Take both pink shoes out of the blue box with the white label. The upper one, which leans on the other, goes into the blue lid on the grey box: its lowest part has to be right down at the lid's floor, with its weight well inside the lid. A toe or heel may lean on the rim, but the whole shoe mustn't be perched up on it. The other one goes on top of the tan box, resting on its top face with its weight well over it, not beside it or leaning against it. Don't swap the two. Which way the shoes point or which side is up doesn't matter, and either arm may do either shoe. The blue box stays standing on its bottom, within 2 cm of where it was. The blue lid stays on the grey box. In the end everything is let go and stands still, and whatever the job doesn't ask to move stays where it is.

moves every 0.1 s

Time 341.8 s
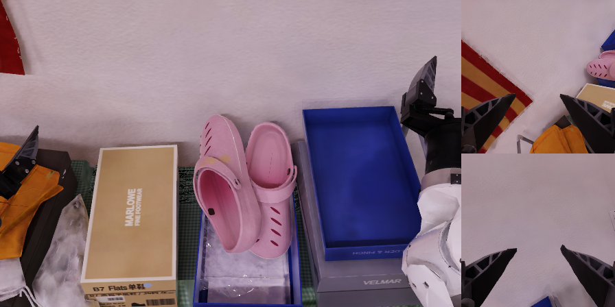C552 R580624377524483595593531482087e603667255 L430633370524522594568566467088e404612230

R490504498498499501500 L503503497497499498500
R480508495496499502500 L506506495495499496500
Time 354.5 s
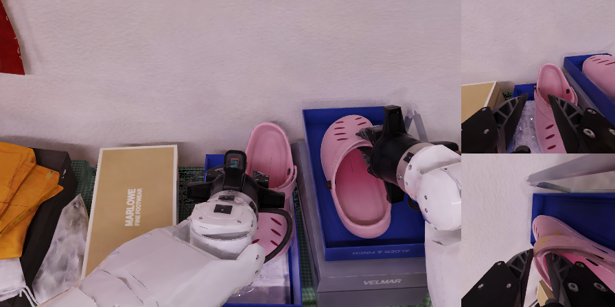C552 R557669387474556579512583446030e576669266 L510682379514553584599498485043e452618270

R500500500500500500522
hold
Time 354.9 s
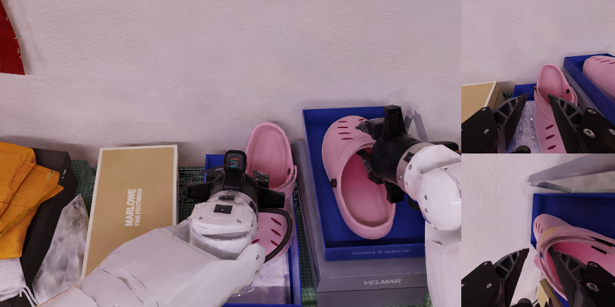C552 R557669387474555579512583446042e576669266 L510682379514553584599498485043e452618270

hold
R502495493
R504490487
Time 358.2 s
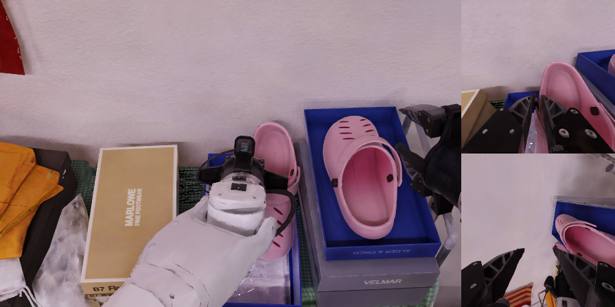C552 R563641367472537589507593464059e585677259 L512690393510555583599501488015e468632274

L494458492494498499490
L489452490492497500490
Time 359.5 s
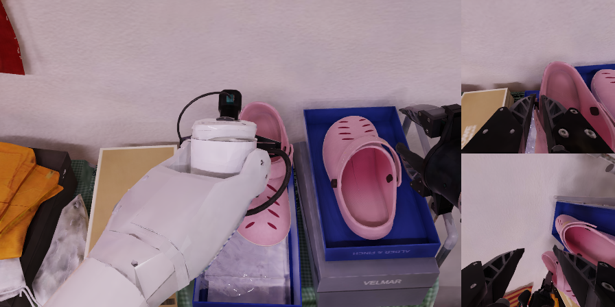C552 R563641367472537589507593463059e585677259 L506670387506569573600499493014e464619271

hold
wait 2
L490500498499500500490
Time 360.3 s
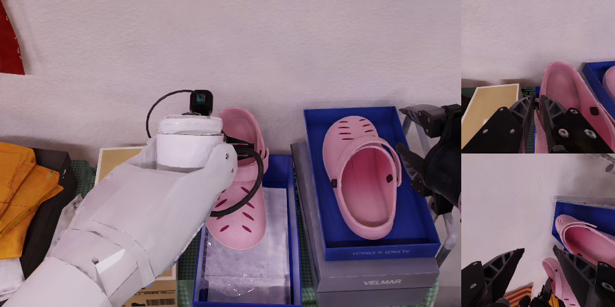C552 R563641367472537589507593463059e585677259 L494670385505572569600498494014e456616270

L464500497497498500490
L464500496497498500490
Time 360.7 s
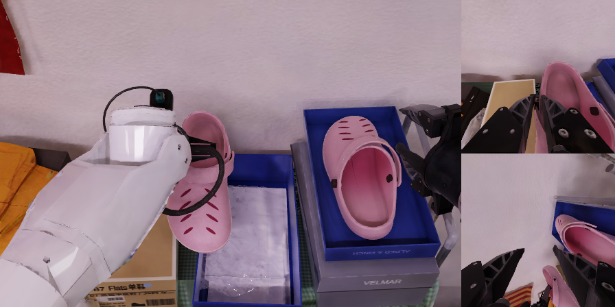C552 R563641367472537589507593463059e585677259 L480670383504576565600498495014e449615268

L462500497496498500490
L462500497497498500490
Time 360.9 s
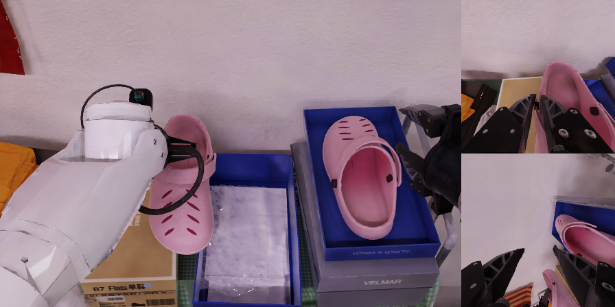C552 R563641367472537589507593463059e585677259 L473671382504578562600498496014e446615268

L462500497497498500490
L462501496496498500490
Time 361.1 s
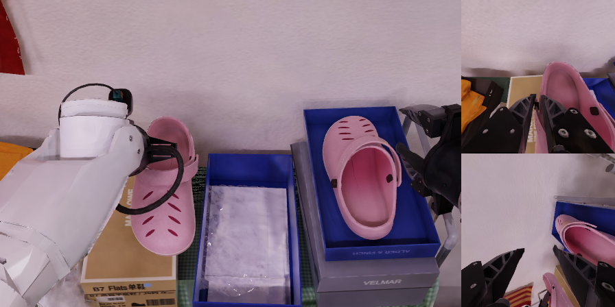C552 R563641367472537589507593463059e585677259 L466671381503580560600498497014e443615267

L463500497496498500490
L467507497496498500490
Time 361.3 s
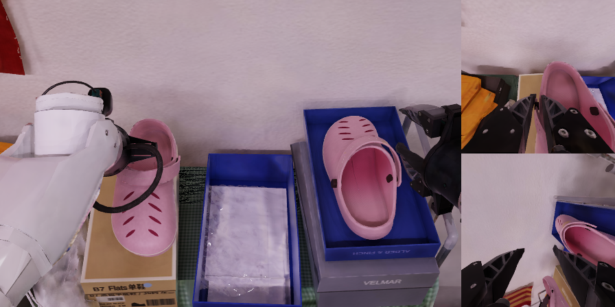C552 R563641367472537589507593463059e585677259 L459671380503582558600498498014e441616266

L474513498496498500490
L479517497496498501490e502503502
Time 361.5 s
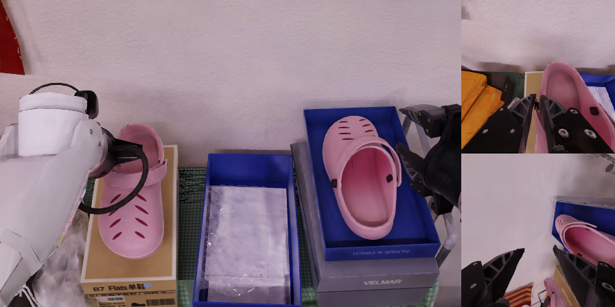C552 R563641367472537589507593463059e585677259 L454674379502583555600498500014e441617267

L488511499e504499501
L495509501
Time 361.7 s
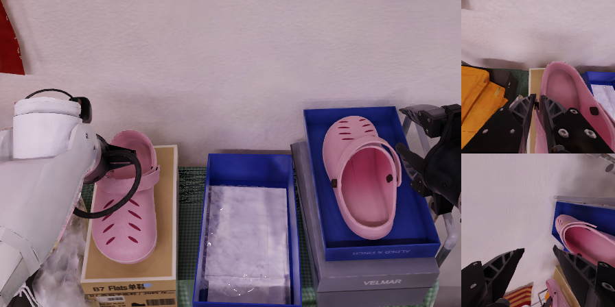C552 R563641367472537589507593463059e585677259 L452676379501584554600499501014e441617267

L501509501499500500490
L501513500
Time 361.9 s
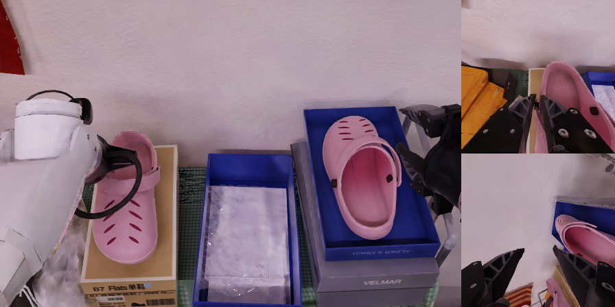C552 R563641367472537589507593463059e585677259 L452677379501584554600499501014e441617267

L500512500
L500508500
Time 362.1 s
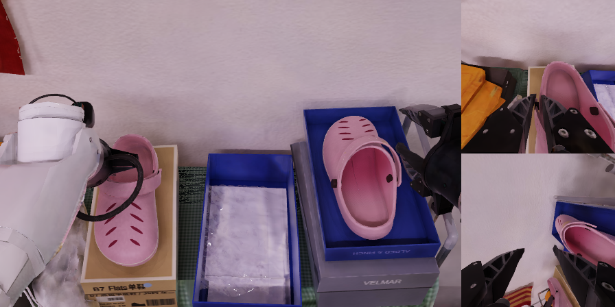C552 R563641367472537589507593463059e585677259 L452679379501585553600498501014e442618268

L500507500
L500508500
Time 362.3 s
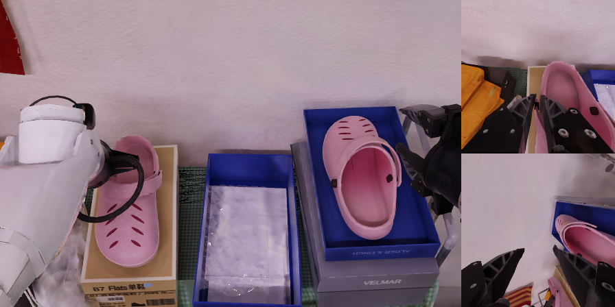C552 R563641367472537589507593463059e585677259 L452680379501584553600498501014e442618268

L499510500e505500502
L499510500e506499502
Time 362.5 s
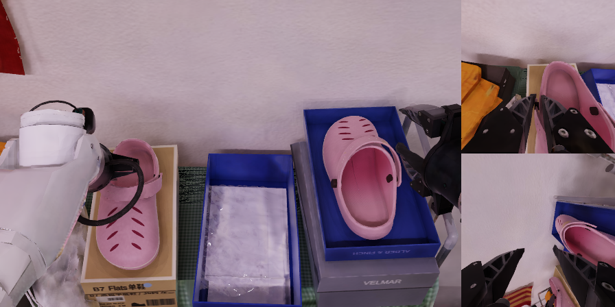C552 R563641367472537589507593463059e585677259 L452683379501585553600498501014e442618268

L499504500
hold
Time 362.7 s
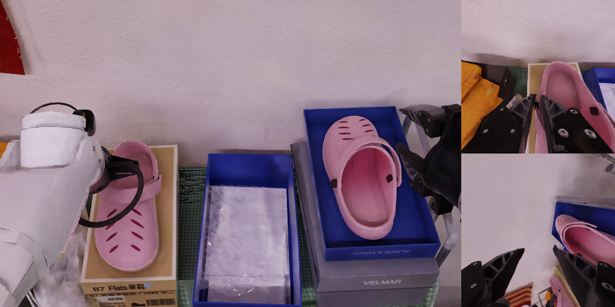C552 R563641367472537589507593463059e585677259 L452683379501585553600499501014e443618268

hold
hold
L501500501500500500525
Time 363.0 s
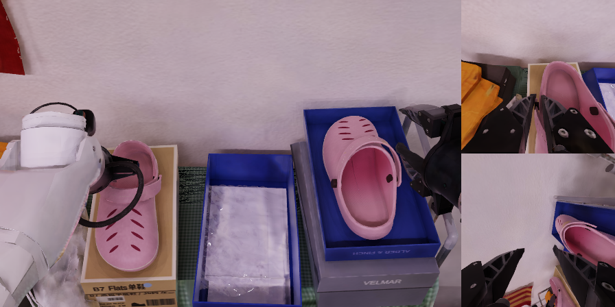C552 R563641367472537589507593463059e585677259 L452683379501585553600499501014e443618268

L501500501500500500525
L501501500499500500518
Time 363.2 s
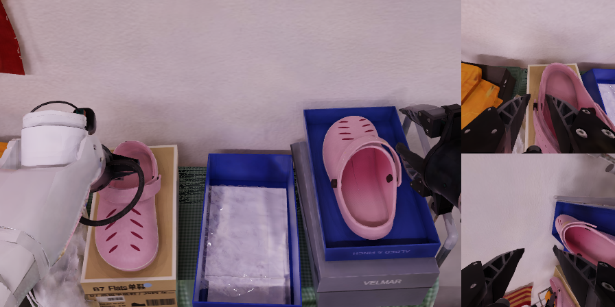C552 R563641367472537589507593463059e585677259 L452683380501585553600499501036e443618268

L500502499
L500502499
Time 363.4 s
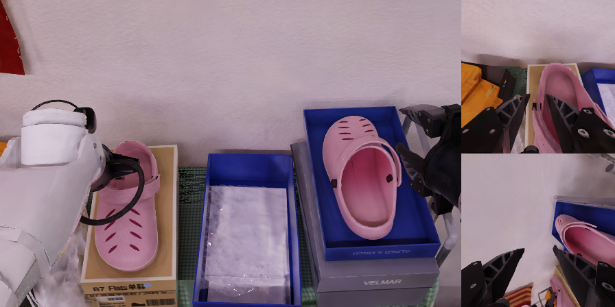C552 R563641367472537589507593463059e585677259 L452683380501585553600498501037e443618268

L500503499
L500503499
L500495495
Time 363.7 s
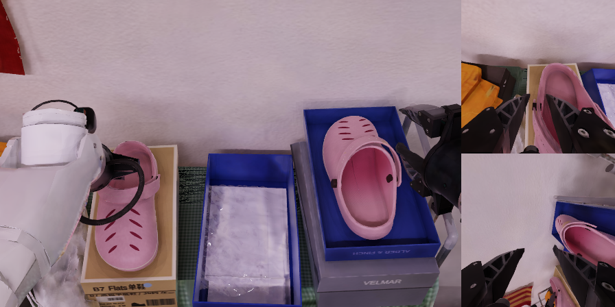C552 R563641367472537589507593463059e585677259 L452683380501585553600498501037e443618268

L500487491
L499473487
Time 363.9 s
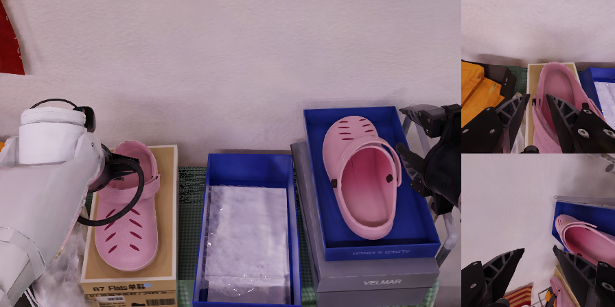C552 R563641367472537589507593463059e585677259 L452679377501585552600499501037e441615266

L498466484501500500500
L499460481506500500510
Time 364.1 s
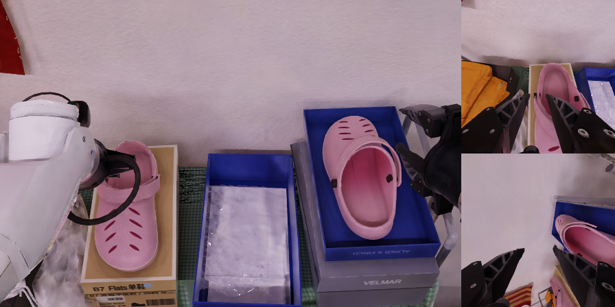C552 R563641367472537589507593463059e585677259 L452672374500584554600499501039e438609262

L499458478510500499510
L499458475511500499515
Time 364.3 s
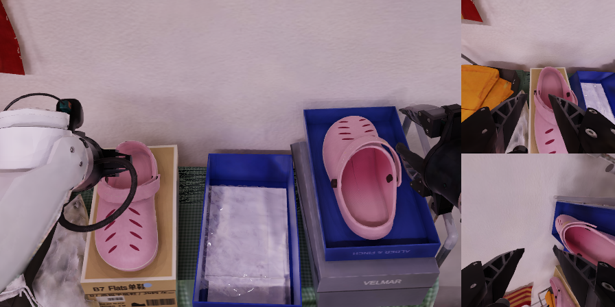C552 R563641367472537589507593463059e585677259 L452664369501580561600499501048e432603255

L497459476511500499510e475473462
L498468481509500499509e483481470
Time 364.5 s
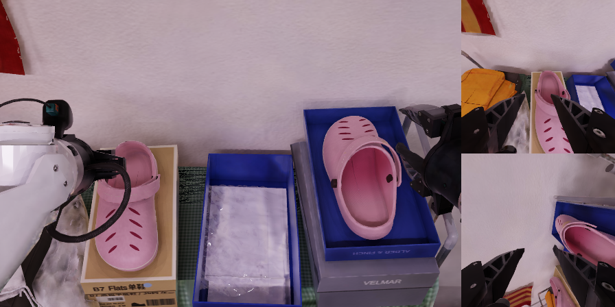C552 R563641367472537589507593463059e585677259 L452656365501575566600498501056e427599248

L498477487506500500505
L499490493
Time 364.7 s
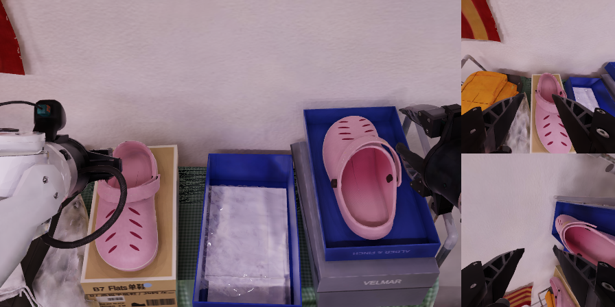C552 R563641367472537589507593463059e585677259 L452652363502572569600497500059e425597245

L498497498
L498501500
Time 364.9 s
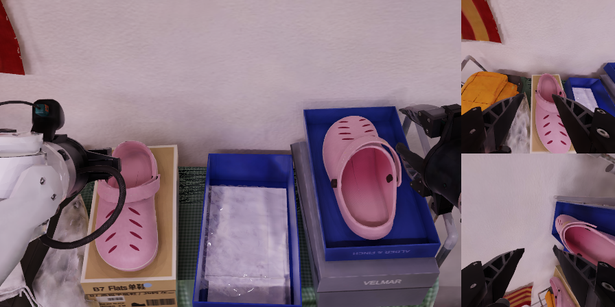C552 R563641367472537589507593463059e585677259 L452652363502572569600497500059e425596244

L499501500
hold
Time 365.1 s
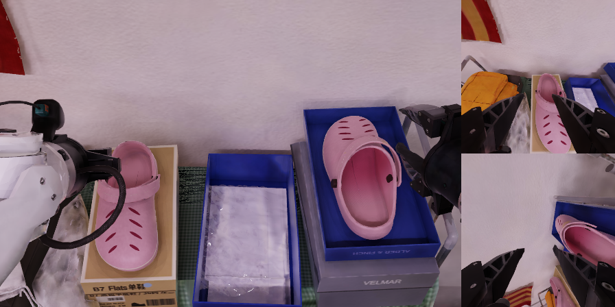C552 R563641367472537589507593463059e585677259 L452652363502572569600497500059e425596244

L499501500
L499501500
